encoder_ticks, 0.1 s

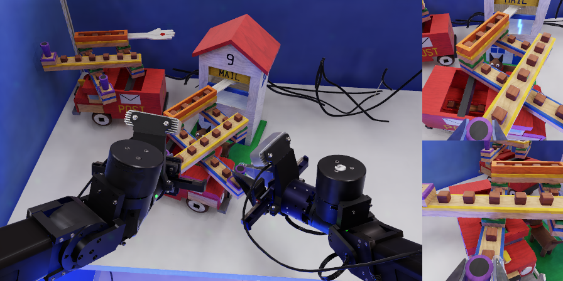R joints 19 87 46 26 -28 -7, 400 -85 194, 65 71 -25, 73 -68 -2, 18. L joints -41 90 63 1 -26 -11, 407 51 227, 88 -21 -43, -23 -97 0, 18. Camera 8 -6 701, 68 -4 -73, -2 -100 3
2269,3039,2573,2342,1732,1963,18,1578,3072,2770,2059,1750,1922,18

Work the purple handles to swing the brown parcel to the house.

2233,3058,2601,2317,1682,1931,15,1585,3067,2760,2067,1766,1931,15
